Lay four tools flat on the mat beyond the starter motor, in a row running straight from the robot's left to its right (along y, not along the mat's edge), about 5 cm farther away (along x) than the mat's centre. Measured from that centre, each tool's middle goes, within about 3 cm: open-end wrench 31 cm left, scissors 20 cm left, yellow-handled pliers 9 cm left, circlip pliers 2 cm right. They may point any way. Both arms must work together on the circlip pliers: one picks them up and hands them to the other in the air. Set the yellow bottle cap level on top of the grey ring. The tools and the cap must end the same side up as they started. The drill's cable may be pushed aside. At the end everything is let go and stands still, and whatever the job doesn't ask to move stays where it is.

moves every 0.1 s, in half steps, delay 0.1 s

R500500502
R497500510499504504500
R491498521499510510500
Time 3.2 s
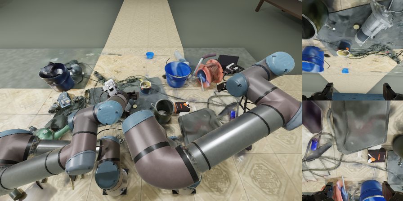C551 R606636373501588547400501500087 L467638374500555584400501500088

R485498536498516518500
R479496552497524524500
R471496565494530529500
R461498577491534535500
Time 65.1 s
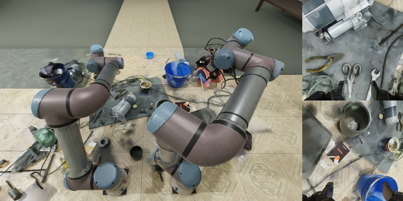C551 R581639411477592533430461559087 L408690444488599501419491442051

L626374449516472514506
L598402459513478512508
L601400457515476510508
L605398456517476510505
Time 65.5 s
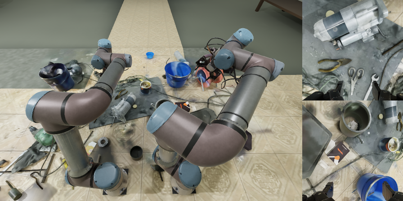C551 R581639411477592533430461559087 L421677440483598505426490434056

L583420465513480508500
L560442474509486507500
L534466485505492505500
L517482492
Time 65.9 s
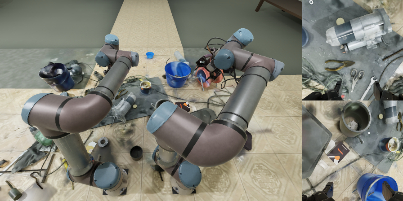C551 R581639411477592533430461559087 L431668435479597509432492427059

L507492495
L503496496
hold
hold
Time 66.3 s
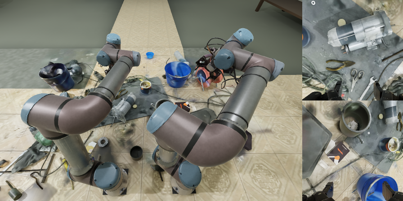C551 R581639411477592533430461559087 L433666435478597509433492426059

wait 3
L512518502
L548562503500494500500
L598624495502486500500
L648690480504478503500
L630668479504480503500
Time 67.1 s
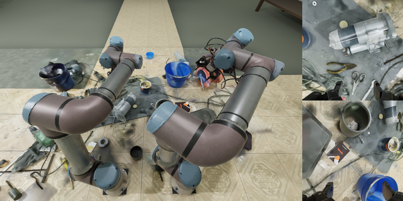C551 R581639411477592533430461559087 L438672434477597509435492425059

L651702456504476503500
L657722431506474503500
L625680438506480503500
L624686420505478505500
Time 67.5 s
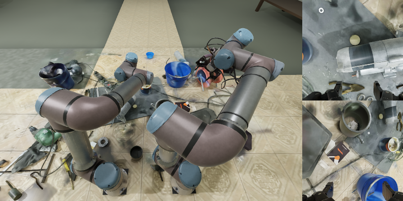C551 R581639411477592533430461559087 L456696430475597509442493419059

L607670414505480505500
L585642421505482505500
L558602441504488503500
L535562462504492503500
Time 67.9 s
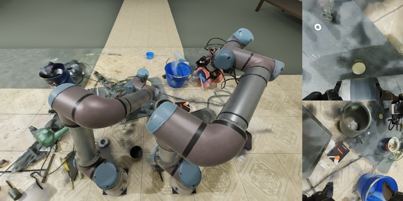C551 R581639411477592533430461559087 L470718419473596509450494414059

L519534480
L509518491
L505510495
L502506498
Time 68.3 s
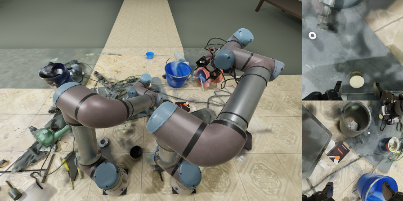C551 R581639411477592533430461559087 L472722417472596509452494413059

L502504498
hold
hold
hold
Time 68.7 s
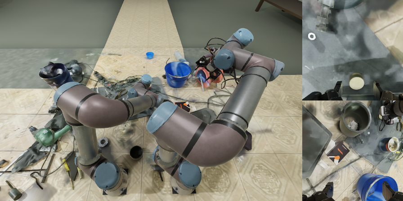C551 R581639411477592533430461559087 L472722417472596509452494413059

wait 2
L494508503504502503500
L487518506509502507500
L481528507513502512500
L477536509516502516500
L475540509516502516500
L475542509516502516500
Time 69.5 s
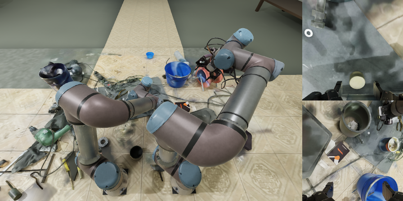C551 R581639411477592533430461559087 L470725418468594514451496413059

L475542509516502516500
L477542509516502516500
L479538509513500512500
L481536509509500509500
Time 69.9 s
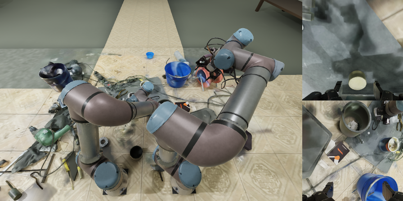C551 R581639411477592533430461559087 L467731419461590521451499413059

L485530508505500505500
L487526506
L489520505
L492516503
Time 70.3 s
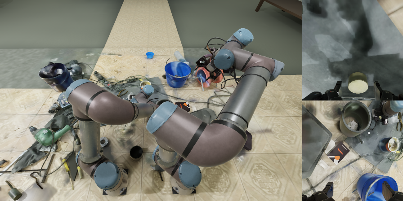C551 R581639411477592533430461559087 L466735420459588523451500413059

L492512503
L494508501
L496506501
L496502499
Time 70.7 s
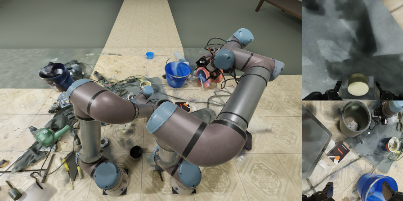C551 R581639411477592533430461559087 L465736420459588523451500413059

L498502500500500500460
L498500500500500500460
L498500500500500500460
hold
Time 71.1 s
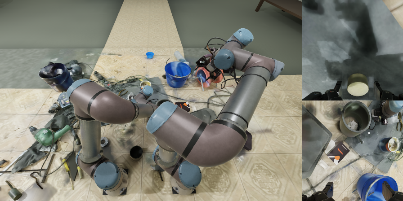C551 R581639411477592533430461559087 L465736420459588523451500413054

L500500500500500500460
L500500500500500500463
L502500500500500500463
L502500500500500500463
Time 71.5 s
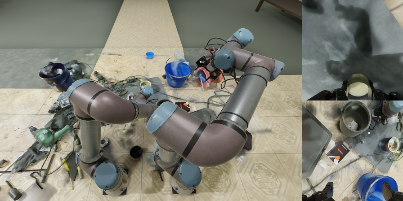C551 R581639411477592533430461559087 L464736420459588523451500413038

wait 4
L505488497
L509478493
L517452480498498498490
L524428469497496494490
L528400443494492487490
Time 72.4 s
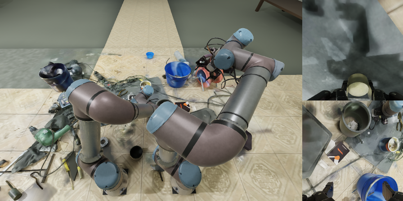C551 R581639411477592533430461559087 L466733418459589522451499413038

L529376421493490481490
L526362397491486479490
L520356382489486476490
L511390403491488481490
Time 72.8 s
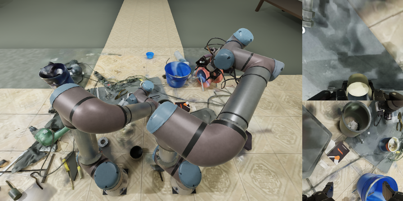C551 R581639411477592533430461559087 L469720411464592518454500411038

L506394394489488480490
L501392387489488480490
L499384373487486478490
L497378360487484476490
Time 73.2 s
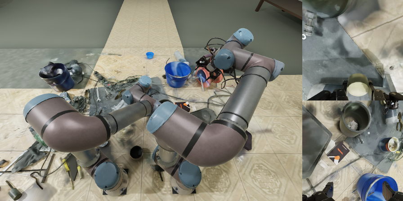C551 R581639411477592533430461559087 L470705396472595512460499408038

L495406388488488482490
L495436421492492487490
L496464453495496493490
L497482475
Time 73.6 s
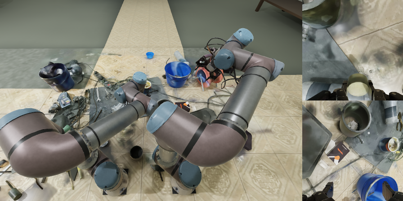C551 R581639411477592533430461559087 L470695384478597506464498407038

L500492488
L499496494
hold
hold
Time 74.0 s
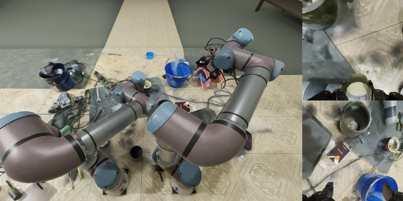C551 R581639411477592533430461559087 L470693382479598505464498407038

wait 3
L492506501500494500490
L467520493500480502490
L428540478497460506490
L385564458496436512490
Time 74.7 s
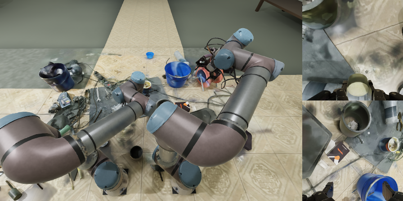C551 R581639411477592533430461559087 L468694381479598505467498406038

L343586434494414515490
L312600410493396521490
L296610383493382525490
L340586401495406520490
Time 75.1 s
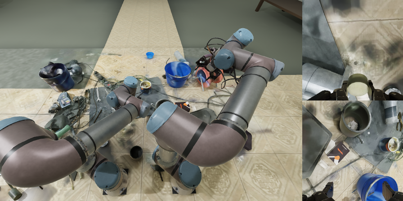C551 R581639411477592533430461559087 L448705373473596493505494400038

L340586385495404524490
L348582370495402525490
L348582356494398527490
L359578350494400527490
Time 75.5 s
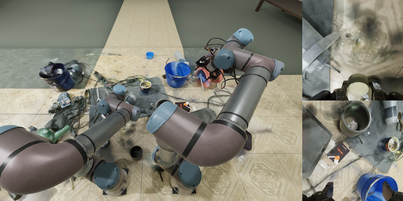C551 R581639411477592533430461559087 L431714361470593480541494409038

L382566361495412525490
L414548389495434522490
L445532426496456514490
L470518456497474508490
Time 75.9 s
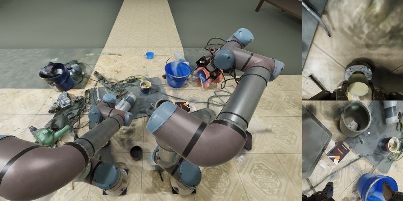C551 R581639411477592533430461559087 L416722345470589467572498430038

L485508478499488504490
L491504489500494502490
L497502494
hold
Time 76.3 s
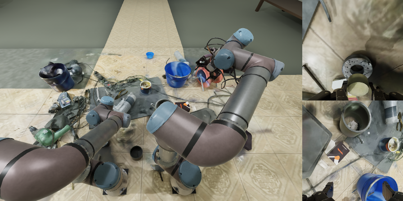C551 R581639411477592533430461559087 L414724341470588464577500436038

hold
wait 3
L496510497
L495522493
L495524491
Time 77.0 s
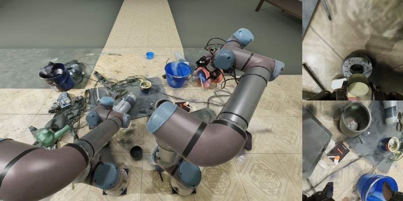C551 R581639411477592533430461559087 L413724340470588464577500437038

L495532491
L495536489
L495534491
L495532493
